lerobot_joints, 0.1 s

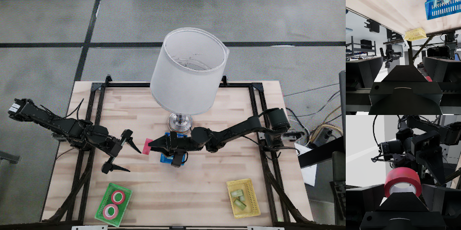R joints 9 112 65 55 3 -95, -81 100 283, -11 98 15, 5 15 -99, 58. L joints -19 48 31 -10 6 8, -120 178 212, -39 -81 -44, 88 -47 7, 78. Camera -311 9 1052, 42 1 -91, 1 -100 -1
{"right_j1.pos": 9.5, "right_j2.pos": 111.6, "right_j3.pos": 64.6, "right_j4.pos": 54.6, "right_j5.pos": 2.7, "right_j6.pos": -94.6, "right_grip.pos": 74, "left_j1.pos": -18.8, "left_j2.pos": 47.7, "left_j3.pos": 30.9, "left_j4.pos": -10.1, "left_j5.pos": 6.4, "left_j6.pos": 7.8, "left_grip.pos": 99}

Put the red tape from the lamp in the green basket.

{"right_j1.pos": 9.5, "right_j2.pos": 111.6, "right_j3.pos": 64.6, "right_j4.pos": 54.6, "right_j5.pos": 2.7, "right_j6.pos": -94.6, "right_grip.pos": 22, "left_j1.pos": -11.8, "left_j2.pos": 38.1, "left_j3.pos": 23.6, "left_j4.pos": -2.4, "left_j5.pos": 5.3, "left_j6.pos": 3.0, "left_grip.pos": 99}
